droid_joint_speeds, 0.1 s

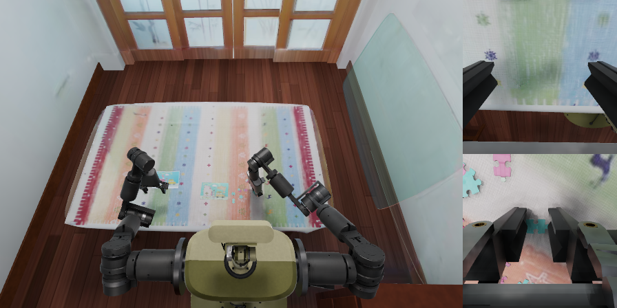R joints -39 105 51 -57 15 106 102, 442 -91 16, 6 -10 -99, -88 -48 -1, 21. L joints -125 -78 111 -111 -35 140 -38, 392 428 113, -7 0 -100, 1 -100 -1, 78. Camera -114 6 1331, 52 3 -86, 2 -100 -2

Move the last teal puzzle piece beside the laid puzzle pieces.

[-0.01, 0.01, -0.03, 0.03, 0.01, -0.01, 0.00, 0.69, 0.00, 0.00, 0.00, 0.00, 0.00, 0.00, 0.00, 0.00]
